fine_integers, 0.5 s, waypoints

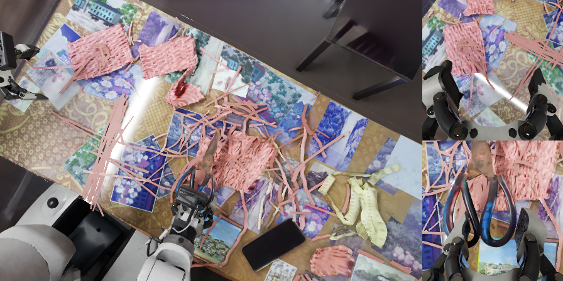R 390 -248 93, 70 15 -70, 25 -97 4, 68. L 406 230 186, 54 -49 -69, -69 -72 -3, 100. Camera 493 -207 879, 4 3 -100, 59 -81 0
38975,-24795,9251,-28124,-3766,-11928,6765,40616,23032,18557,24656,-10058,10837,9976

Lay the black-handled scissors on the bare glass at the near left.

38177,-19597,11935,-26217,-7938,-11256,5002,37495,16240,18163,22782,-13686,8995,9024
